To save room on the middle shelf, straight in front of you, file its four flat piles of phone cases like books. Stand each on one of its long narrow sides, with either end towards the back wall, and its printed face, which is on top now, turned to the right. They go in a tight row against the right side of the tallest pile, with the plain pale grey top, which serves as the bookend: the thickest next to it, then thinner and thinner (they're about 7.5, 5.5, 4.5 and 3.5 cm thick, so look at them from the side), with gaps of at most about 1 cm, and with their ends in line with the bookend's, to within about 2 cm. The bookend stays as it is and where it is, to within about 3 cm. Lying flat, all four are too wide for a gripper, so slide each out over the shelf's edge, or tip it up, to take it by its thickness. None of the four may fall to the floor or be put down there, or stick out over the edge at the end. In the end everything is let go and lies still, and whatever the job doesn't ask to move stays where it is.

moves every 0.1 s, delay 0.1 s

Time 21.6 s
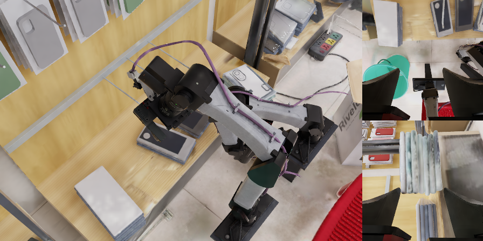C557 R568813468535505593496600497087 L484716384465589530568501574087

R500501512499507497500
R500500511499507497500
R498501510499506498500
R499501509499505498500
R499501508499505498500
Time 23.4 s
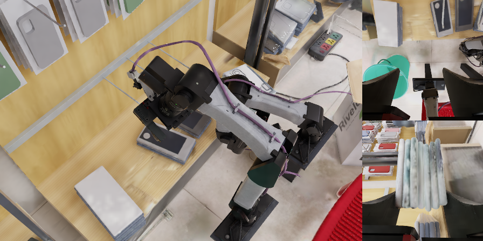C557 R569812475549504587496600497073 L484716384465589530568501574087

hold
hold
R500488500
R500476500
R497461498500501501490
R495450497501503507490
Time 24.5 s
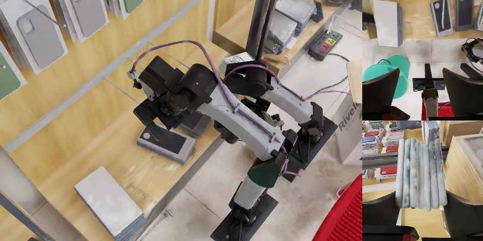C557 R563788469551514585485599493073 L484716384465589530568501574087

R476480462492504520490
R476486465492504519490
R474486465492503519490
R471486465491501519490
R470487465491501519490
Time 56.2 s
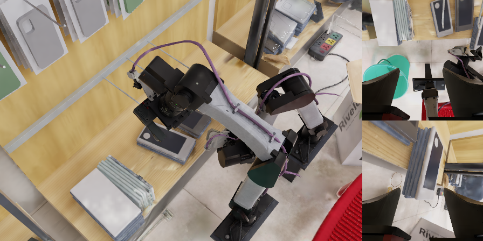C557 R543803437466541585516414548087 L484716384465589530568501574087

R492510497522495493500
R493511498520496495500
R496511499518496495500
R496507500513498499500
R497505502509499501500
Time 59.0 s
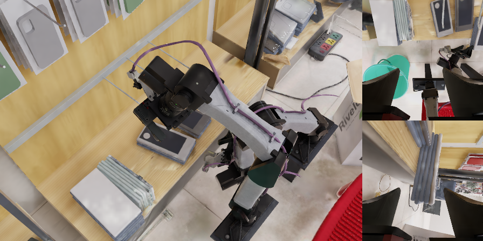C557 R541814435464521591501403523087 L484716384465589530568501574087

hold
hold
hold
R505503510500505500500
R510505519500508500500
R514506524500511500500
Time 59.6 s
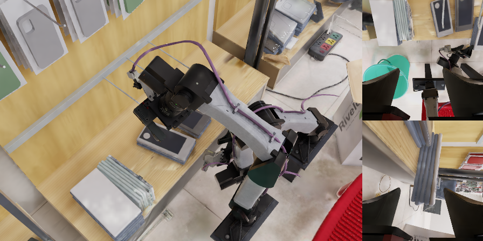C557 R541815437466520592502403522087 L484716384465589530568501574087

R516504524500511500500
R515502521499510501500
R513501518499509502500
R510500512499506500500
R510500511500505500500
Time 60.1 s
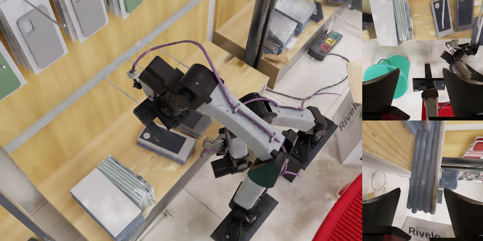C557 R546816446480520596505402522087 L484716384465589530568501574087

R510500510500504500500
R511500510500505500500
R512499509500504498500
R511499508500503498500
R511499508500503498500
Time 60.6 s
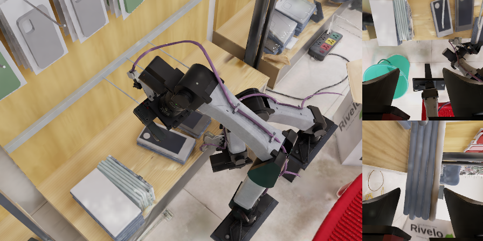C557 R548817450486520597508403521087 L484716384465589530568501574087

R511499508500504498500
R511498508500504497500
R508499505500502498460
R505499502500501499460
R505499500500500499460
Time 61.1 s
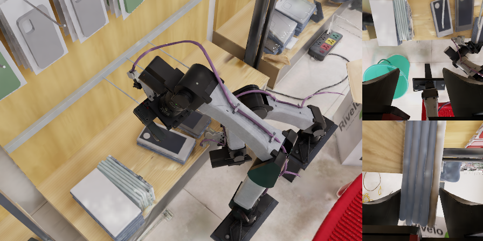C557 R550815453490518598509402519065 L484716384465589530568501574087

R505506498495501499460
R505507498495501498460
R505507498495501498460
R505507498495501499490
R504507498495501499490
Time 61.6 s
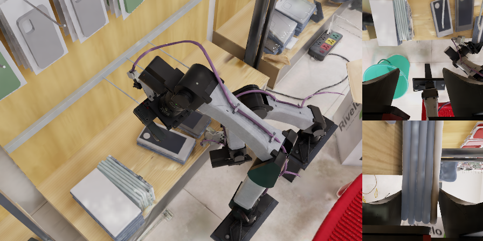C557 R550814453490516598509402517060 L484716384465589530568501574087

R504507498495501498490
R505507498495501498490
R504507498495501498490
R504507498495501499490
R504507498495501499490
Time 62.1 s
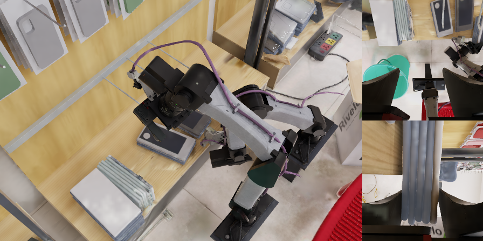C557 R550814453490516598509402517059 L484716384465589530568501574087

R504507498495501499490
R504507498495501499490
R504507498495501498490
R504507498495500498490
R503507498495500499490
R503506498495500498490
R504506498495501498490
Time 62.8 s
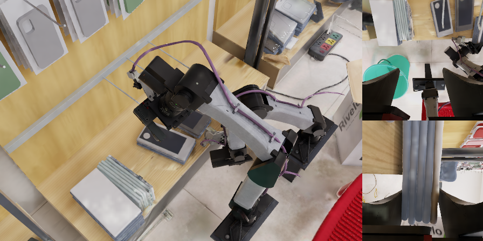C557 R550814453490515598509402516059 L484716384465589530568501574087

R504506498495501498490
R503506498495501499490
R502507498495500499490
R502507498495500499490
R503506498495500498490
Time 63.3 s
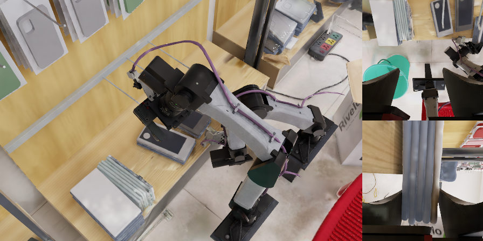C557 R550814454490515598509402516059 L484716384465589530568501574087

R503506498495501498490
R503506498495501498490
R502507498495501499490
R501507498495501499490
R501507498495501499490
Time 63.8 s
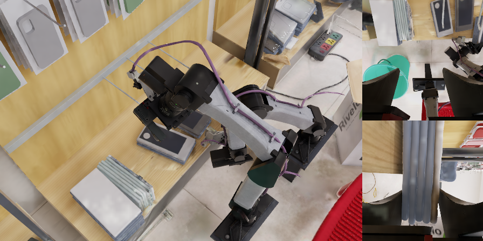C557 R550814454490515598509402516059 L484716384465589530568501574087

R501495498495501499490
R501483498495500500490
R499471496494501503490
R497462495493501505490
R491456491493500513490
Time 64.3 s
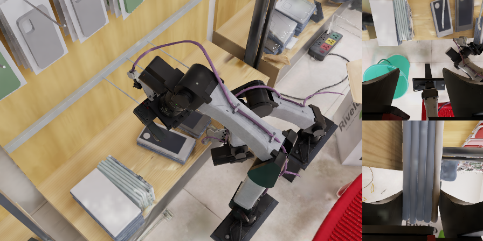C557 R552810453492522597506403522057 L484716384465589530568501574087

R485451488494499521490
R478454482493499524490
R473459476492497524490
R469466472491497525490
R464469470490497525490
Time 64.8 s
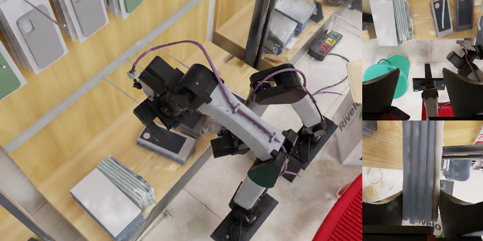C557 R547796447488534593522410536057 L484716384465589530568501574087

R469475477493498522490
R469477475493498521490
R469476472492498519490
R469477475493497518490
R465476472492498521490
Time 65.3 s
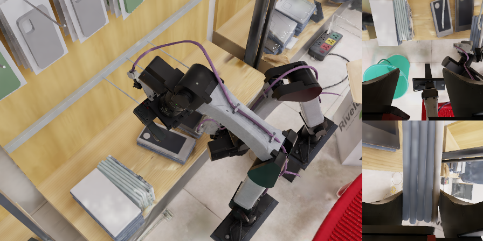C557 R538791436479545587537421549057 L484716384465589530568501574087

R466476470492498520490
R468478472492498519490
R467477470491498519490
R467476468490498519490
R468476469491498519490
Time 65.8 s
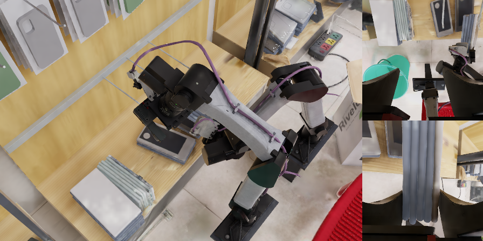C557 R529789426470553580547435560057 L484716384465589530568501574087

R467476467491499519490
R465477466490499519490
R466477468490499518490
R467480467490499518490
R467483465489500517490
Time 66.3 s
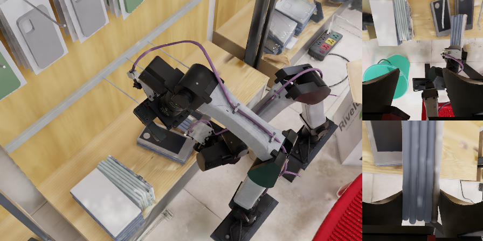C557 R519787413460559570554453570057 L484716384465589530568501574087

R468483467490500517490
R466488466489500516490
R467493466489500515490
R469493468490500514490
R468495467489501514490
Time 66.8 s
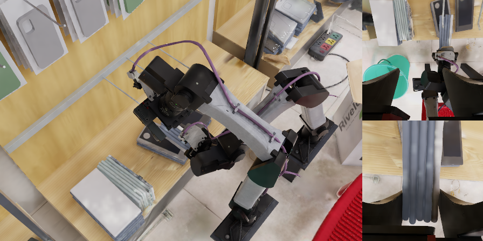C557 R508786401450563560559474576057 L484716384465589530568501574087

R465496467487501514490
R467496470488501513490
R467499471487502513490
R464501471485502513490
R469500476487502512490
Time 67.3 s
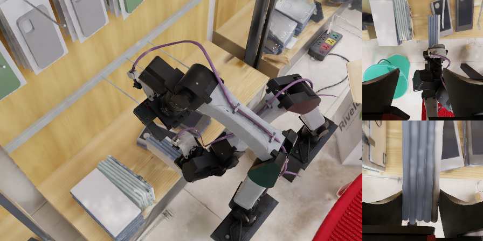C557 R497791390443566549562495578057 L484716384465589530568501574087

R469501482486503511490
R465502486483504512490
R461501493482505511490
R462500501484505510490
R464498506488504509490
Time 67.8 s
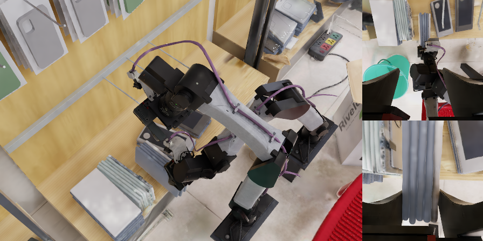C557 R486797384438569536563518575057 L484716384465589530568501574087

R467496506493502508490
R471495506496501506490
R475492505498500506490
R477490504499500506490
R478488504499500506490
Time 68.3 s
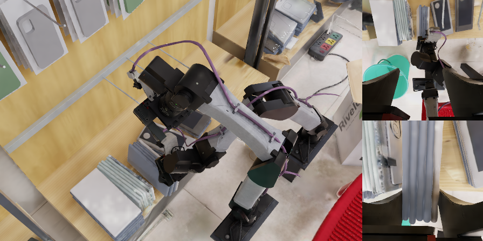C557 R479802388437571531565527571057 L484716384465589530568501574087

R479487504500500506490
R480487504500500506490
R480487504501500506490
R480488504501499506490
R481487504501500506490
